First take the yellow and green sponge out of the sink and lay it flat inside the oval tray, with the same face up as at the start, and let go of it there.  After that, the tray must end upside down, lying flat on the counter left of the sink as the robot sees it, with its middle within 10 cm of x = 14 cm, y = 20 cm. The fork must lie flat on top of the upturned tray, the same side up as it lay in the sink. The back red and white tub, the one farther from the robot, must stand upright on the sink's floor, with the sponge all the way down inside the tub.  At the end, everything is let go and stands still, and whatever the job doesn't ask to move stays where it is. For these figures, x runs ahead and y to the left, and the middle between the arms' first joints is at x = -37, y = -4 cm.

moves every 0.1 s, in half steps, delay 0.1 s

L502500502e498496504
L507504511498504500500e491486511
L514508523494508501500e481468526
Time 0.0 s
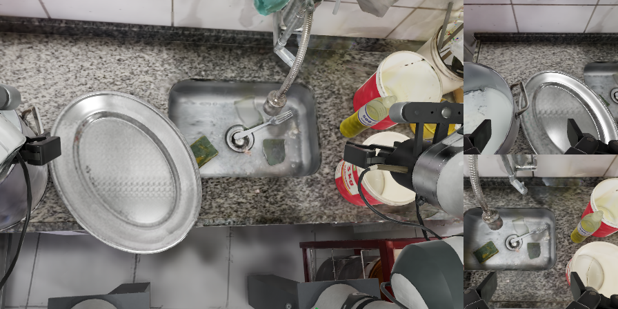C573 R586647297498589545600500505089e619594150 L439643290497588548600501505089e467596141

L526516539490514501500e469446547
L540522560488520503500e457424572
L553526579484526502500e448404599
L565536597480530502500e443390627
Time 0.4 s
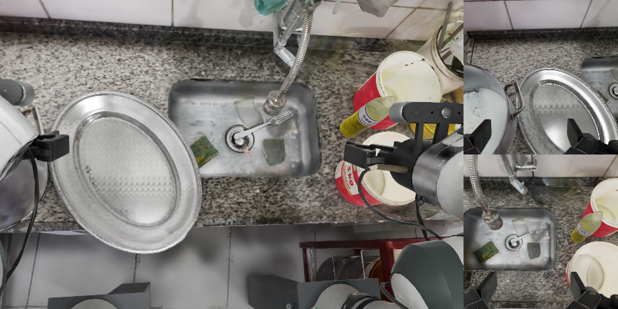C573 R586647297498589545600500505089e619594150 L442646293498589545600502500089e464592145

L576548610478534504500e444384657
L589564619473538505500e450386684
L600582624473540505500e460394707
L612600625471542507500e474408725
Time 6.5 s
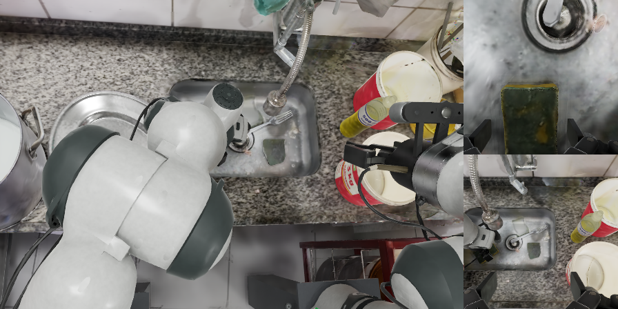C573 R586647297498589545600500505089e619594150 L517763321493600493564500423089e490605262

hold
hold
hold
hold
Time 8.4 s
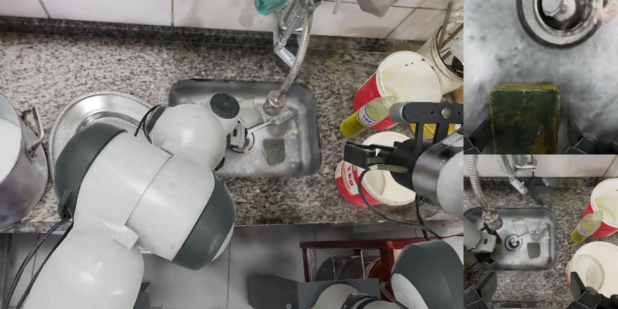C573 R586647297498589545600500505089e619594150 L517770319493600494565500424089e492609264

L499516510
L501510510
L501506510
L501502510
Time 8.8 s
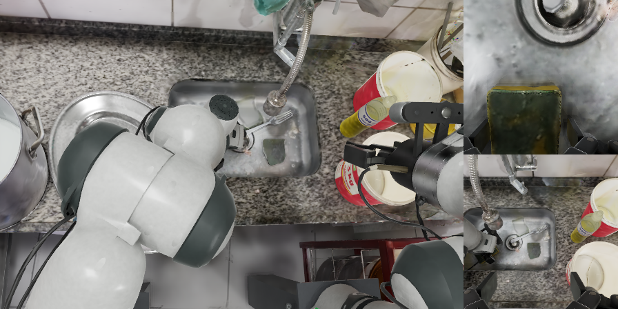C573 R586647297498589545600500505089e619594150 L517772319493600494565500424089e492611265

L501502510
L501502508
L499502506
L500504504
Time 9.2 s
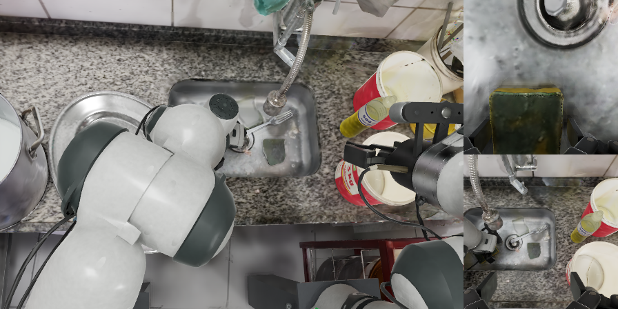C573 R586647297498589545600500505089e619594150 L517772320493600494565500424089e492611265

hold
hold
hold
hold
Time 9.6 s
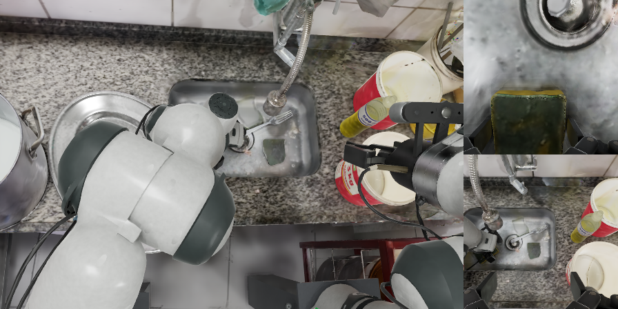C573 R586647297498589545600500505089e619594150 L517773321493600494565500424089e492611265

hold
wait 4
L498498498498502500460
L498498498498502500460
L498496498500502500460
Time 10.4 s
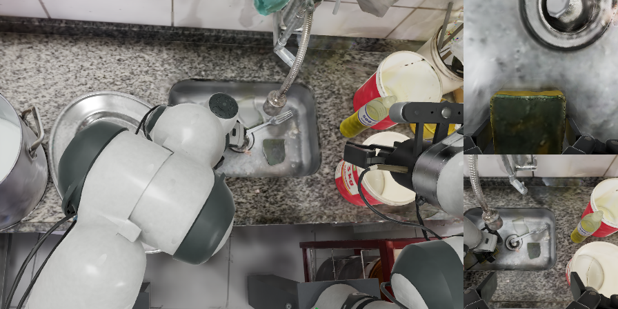C573 R586647297498589545600500505089e619594150 L517773321493600494565500424081e492611265

L498498498500500500460
L495498493498500502460
L495500493498500502460
L495498493498500502460
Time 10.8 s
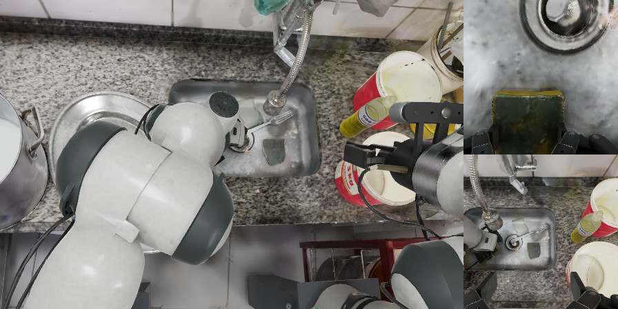C573 R586647297498589545600500505089e619594150 L517772321494600495565500424065e491611265

L495498493498500502460
L495498493
L495498493
L495498493
L495498493
L495500493
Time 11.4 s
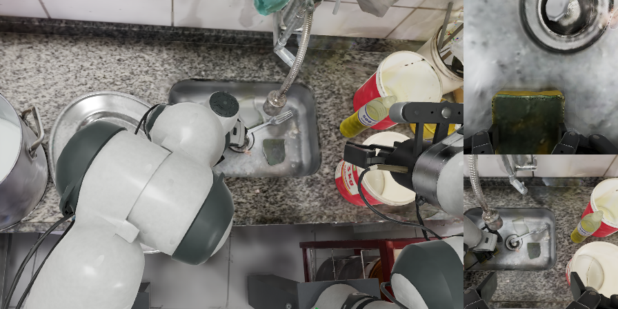C573 R586647297498589545600500505089e619594150 L517772321494600494565500424065e491611265

L495500493
L496500496
L496500496
L496500496
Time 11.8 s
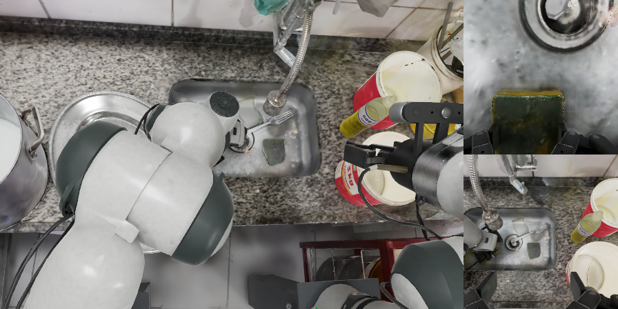C573 R586647297498589545600500505089e619594150 L517772321493600494565500424065e491611265

L496500498
L496500498
L496500498
L496500498
L496500498
L496500498
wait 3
L504488504502502498490
L509476513500502496490
L516446526501504492490
L524414539501504488490
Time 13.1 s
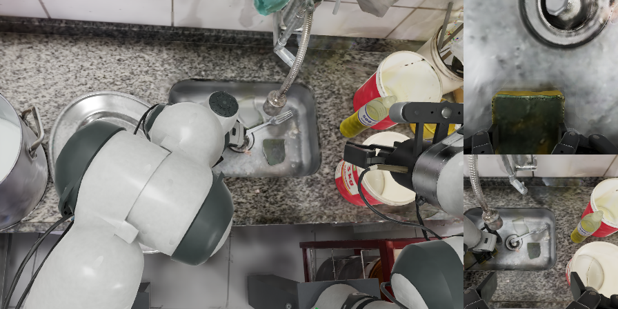C573 R586647297498589545600500505089e619594150 L516771320493600493565499424065e491610265

L532378547501504486490
L535352550501502486490
L532342543501502486490
L529340537500500484490
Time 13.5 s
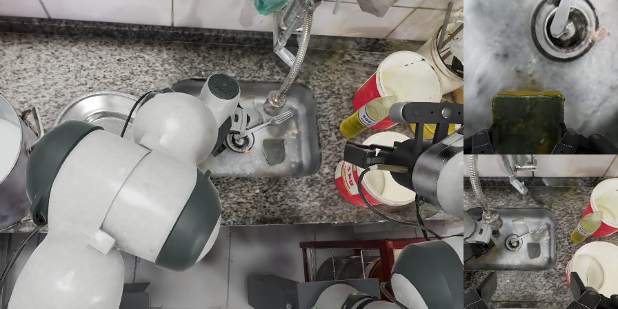C573 R586647297498589545600500505089e619594150 L518758327497600494563497423065e486603263

L522344522500498484490
L513348513500498484490
L502358496499500488490
L496366482501504490490
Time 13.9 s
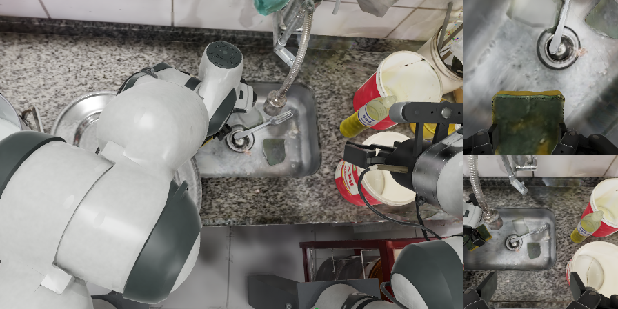C573 R586647297498589545600500505089e619594150 L519736331502600493564494423065e479592255

L477390466501514492490
L462410454503524494490
L445442450502532496490
L430464451502536498490
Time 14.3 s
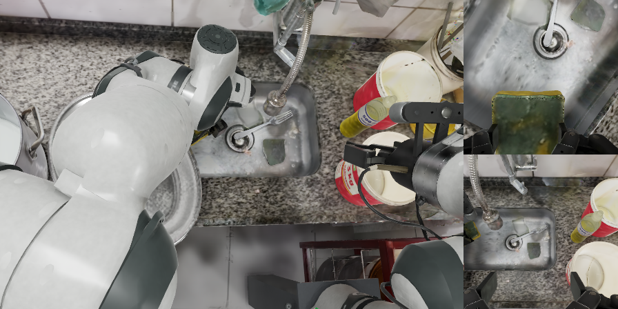C573 R586647297498589545600500505089e619594150 L514722327502600493557493418065e474583247

L439478462504532498490
L435484468504534500490
L432486473506536501490
L440486480508534499490
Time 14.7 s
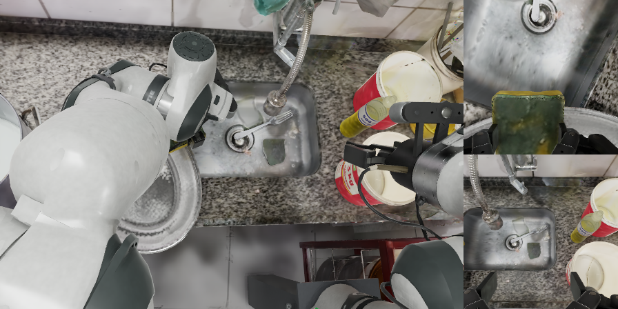C573 R586647297498589545600500505089e619594150 L502720320500600490543491410065e469578240

L435486482510536499490
L431486483510538499490
L437486486510536499490
L433484485510536499490
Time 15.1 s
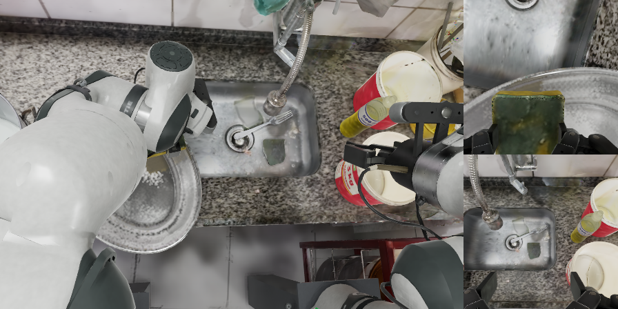C573 R586647297498589545600500505089e619594150 L491721314497599489526491404065e466575236

L429484487510540499490
L439484490510536499490
L435488490510538499490
L431492489510540499490
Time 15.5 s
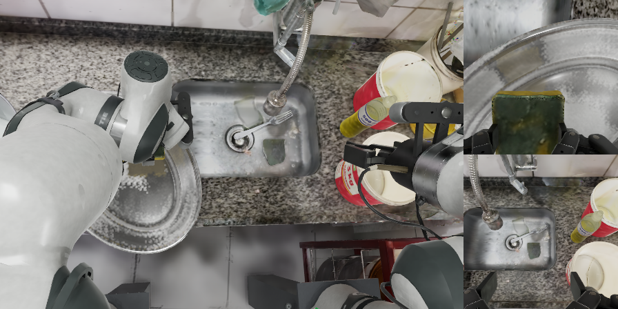C573 R586647297498589545600500505089e619594150 L479721309494599490509490401065e463573232

L442492494510534499490
L446512497510530499490
L456526502510526499490
L469526507510522499490
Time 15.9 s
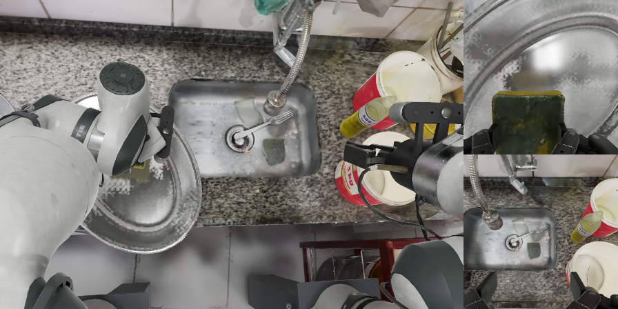C573 R586647297498589545600500505089e619594150 L469723305492599491493490401065e460572229

L483534512510514499490
L494538520508510499490
L500542524508506499490
L501542526508506499490
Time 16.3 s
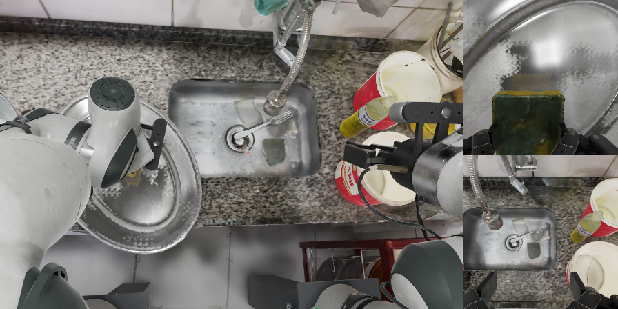C573 R586647297498589545600500505089e619594150 L465728301491599492486491401065e459573231

L501536528508504499490
L503526530508502499490
L503522530508500499490
L505518533508500499490
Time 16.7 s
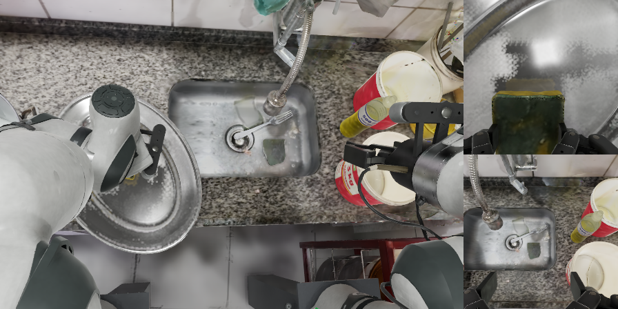C573 R586647297498589545600500505089e619594150 L464733301491599492484490402065e460574235

L505518533508500499490
L507520533508500499490
L507518533508498499490
L509514533508498499490
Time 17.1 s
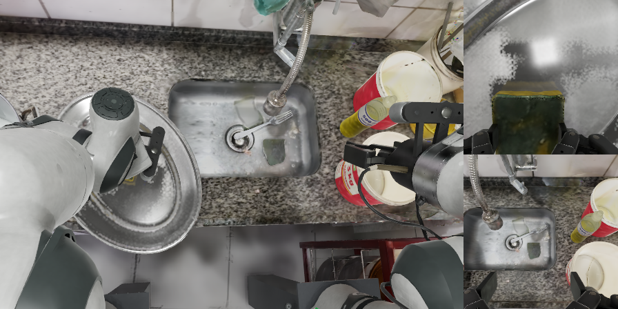C573 R586647297498589545600500505089e619594150 L463735300491599491484490402065e460575237

L509508535510498499490
L510504537510498499490
L510502537510498499490
L509502529506498499490
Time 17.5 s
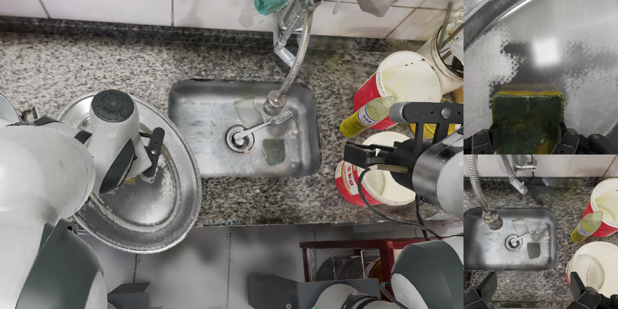C573 R586647297498589545600500505089e619594150 L463736301491599493483492402065e460576239

L506502523
L505502515
L503502506
L504502500
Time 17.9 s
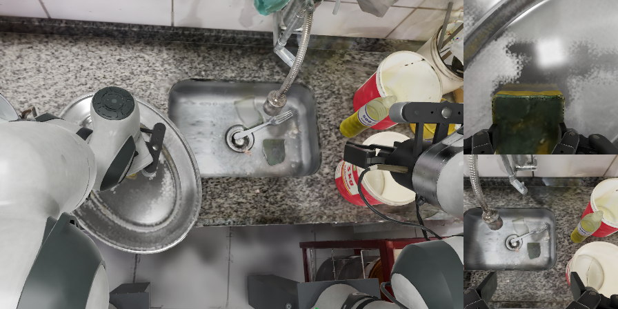C573 R586647297498589545600500505089e619594150 L464736304491600495484494401065e460577240

hold
hold
hold
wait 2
L498498498500500500525
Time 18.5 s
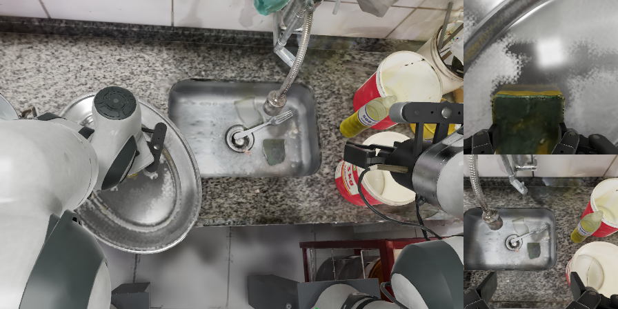C573 R586647297498589545600500505089e619594150 L464737305491599495484494401065e460577240

L498498498500500500525
L498490498500500500525
L500482498500500498518
L498464498500500496508
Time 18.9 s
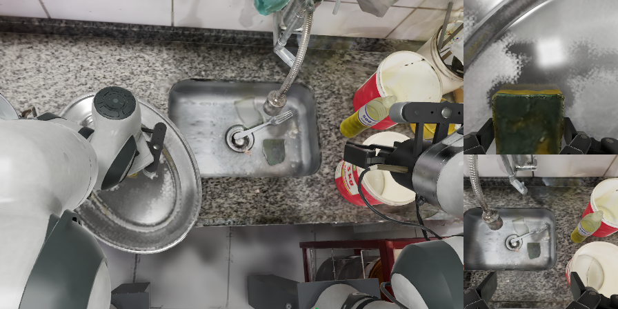C573 R586647297498589545600500505089e619594150 L464737305491599495484494401085e460577240

L498448498499500492500
L496434496497500490500
L493426489495502487500
L491432485495504487500
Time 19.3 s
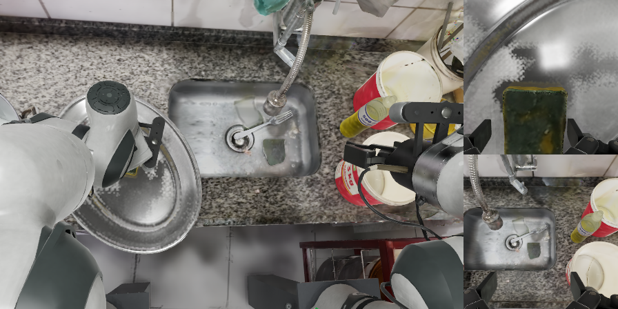C573 R586647297498589545600500505089e619594150 L464732306494600496486495401089e460575237

L492444483495504487500
L494462479495504491500
L498476478494506495500
L500486476494506497500
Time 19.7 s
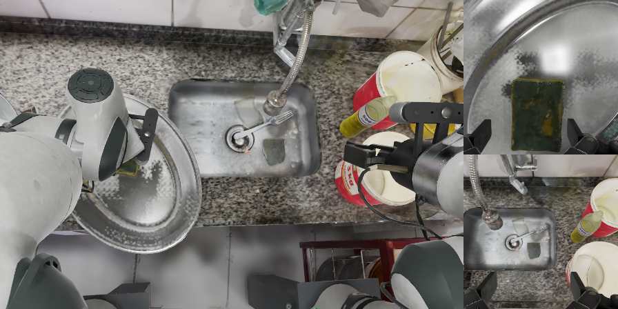C573 R586647297498589545600500505089e619594150 L463726307499600496487496401089e458573231

L500490476494506497500
L500490478496504498500
L498490478496504498500
L498490482
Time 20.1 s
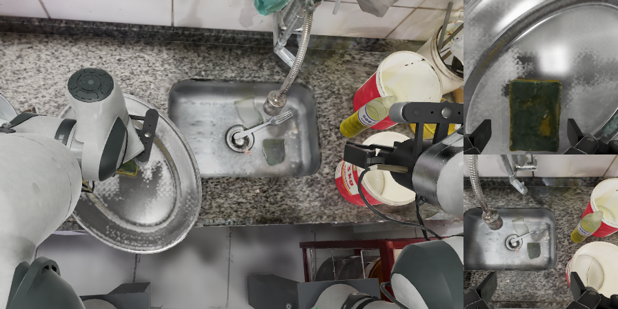C573 R586647297498589545600500505089e619594150 L464725306499600495486495401089e458572230

L497490488
L499494494
hold
hold
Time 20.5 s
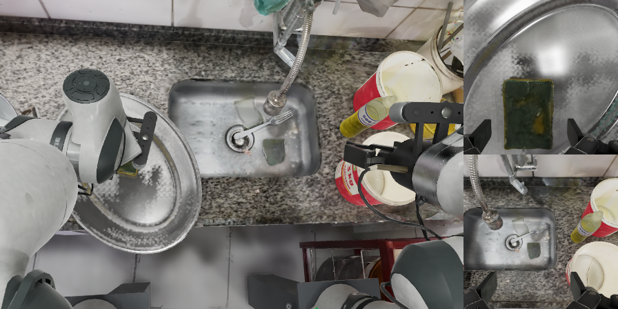C573 R586647297498589545600500505089e619594150 L463724304500600494485494401089e458572228

hold
L502504502
L502502502
L500502502
L500502502
L500502502
L500502502
L500502502
L500514502
L498528504
L498542504
L497550506500502500500
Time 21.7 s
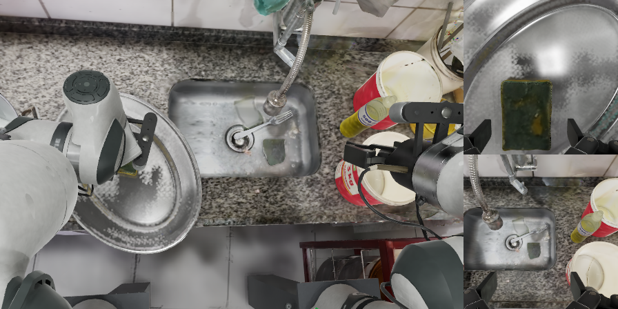C573 R586647297498589545600500505089e619594150 L463725303500600493485493401089e458572229

L497552510
L497548512
L496542516
L496530518
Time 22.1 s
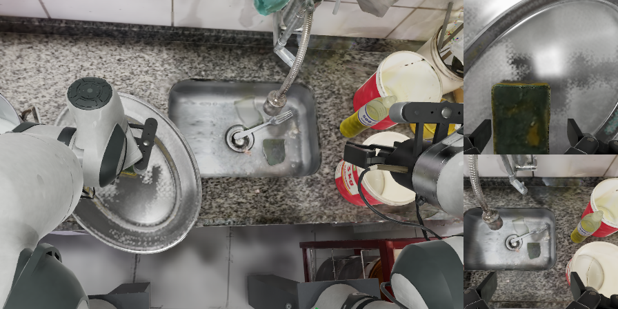C573 R586647297498589545600500505089e619594150 L463730302500600492485492402089e458574233

L496526520
L496524520
L496526520
L494528520
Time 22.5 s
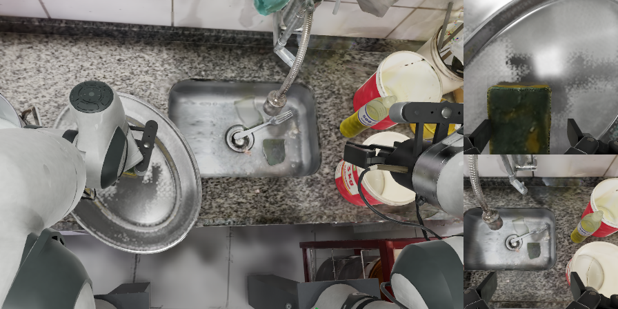C573 R586647297498589545600500505089e619594150 L463733302500600492485492402089e458575236

L494524520
L494520520
L494514520
L494512520
